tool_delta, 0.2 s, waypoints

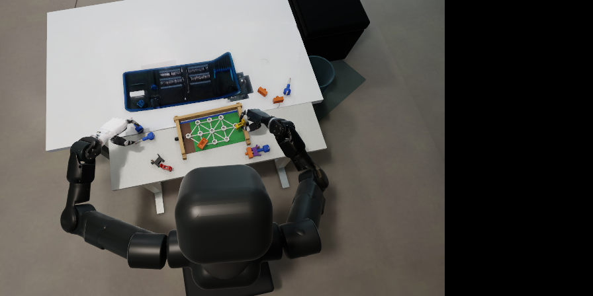R 73 1069 460, -75 63 -21, -33 -8 94, 15, tips -33 90 167, -36 131 177, -33 94 115, -52 95 113, -70 99 108. L -365 1001 389, 52 85 1, 23 -15 96, 62, tips 3 80 166, 5 159 179, 14 99 112, 32 102 111, 50 107 111. Camera 1151, -1 95 31, 100 1 0

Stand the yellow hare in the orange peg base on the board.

R551500547514502486485 L500500500500500500506t500501500i500500500
